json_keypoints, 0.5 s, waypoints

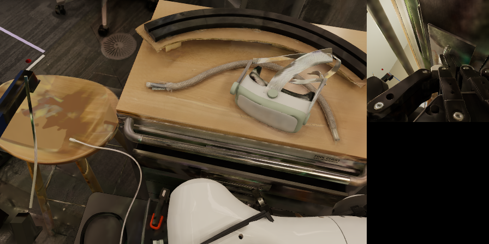R 294 -116 -185, 59 57 57, 62 13 -77, 8. Camera -102 14 794, 51 11 -85, 21 -98 0
{"arm": {"points": [223.4, -184.1, -253.1, 285.8, -117.5, -173.9, 303.2, -113.9, -195.6]}}

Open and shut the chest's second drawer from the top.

{"arm": {"points": [190.8, -183.1, -257.9, 251.0, -116.7, -177.4, 264.2, -113.9, -192.1]}}
